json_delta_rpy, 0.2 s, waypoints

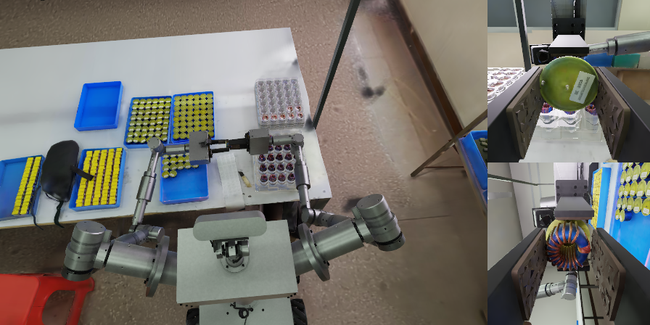R 501 -12 192, 0 100 0, -1 0 -100, 30. L 501 15 189, 0 -100 0, -100 0 0, 33. Camera -180 -25 1315, 46 -2 -89, -9 -100 -2

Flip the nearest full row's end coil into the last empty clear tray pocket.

{"right": {"position": {"x": 0.0, "y": 0.0, "z": -0.2}, "grip": 0.32}, "left": {"position": {"x": 0.0, "y": 0.0, "z": 0.2}, "grip": 0.60}}
